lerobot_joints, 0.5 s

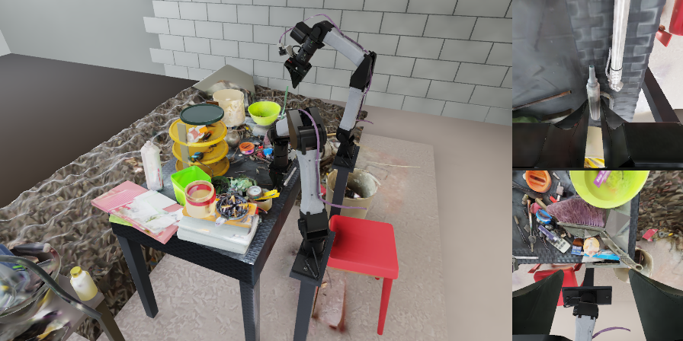R joints -10 84 111 -87 -5 -9, 274 -352 316, 50 -1 -87, 0 -100 1, 87. L joints -53 114 77 -51 4 41, 218 43 18, -2 -7 -100, -100 7 1, 14. Camera -94 985 807, 32 -74 -58, -92 -39 -1
{"right_j1.pos": -10.5, "right_j2.pos": 84.4, "right_j3.pos": 110.5, "right_j4.pos": -86.6, "right_j5.pos": -4.6, "right_j6.pos": -9.0, "right_grip.pos": 100, "left_j1.pos": -53.0, "left_j2.pos": 113.7, "left_j3.pos": 77.3, "left_j4.pos": -50.7, "left_j5.pos": 3.5, "left_j6.pos": 41.0, "left_grip.pos": 16}

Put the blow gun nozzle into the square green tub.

{"right_j1.pos": -10.5, "right_j2.pos": 84.4, "right_j3.pos": 110.5, "right_j4.pos": -86.6, "right_j5.pos": -4.6, "right_j6.pos": -9.0, "right_grip.pos": 100, "left_j1.pos": -48.1, "left_j2.pos": 102.3, "left_j3.pos": 88.2, "left_j4.pos": -65.9, "left_j5.pos": 10.3, "left_j6.pos": 43.7, "left_grip.pos": 0}
